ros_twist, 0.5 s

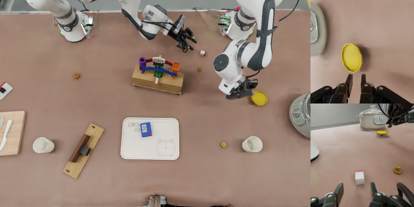R 124 227 46, 41 83 -38, 89 -45 -2, 48. L 436 493 89, 2 65 -76, -2 -76 -65, 16. Camera 852 20 1050, -33 -2 -94, -1 100 -2

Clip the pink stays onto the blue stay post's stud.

right_twist: {linear: {x: 0.017, y: 0.033, z: -0.021}, angular: {x: 0.00, y: 0.00, z: 0.00}}
right_gripper: {position: 0.049}
left_twist: {linear: {x: 0.000, y: 0.000, z: 0.000}, angular: {x: 0.00, y: 0.00, z: 0.00}}
left_gripper: {position: 0.016}
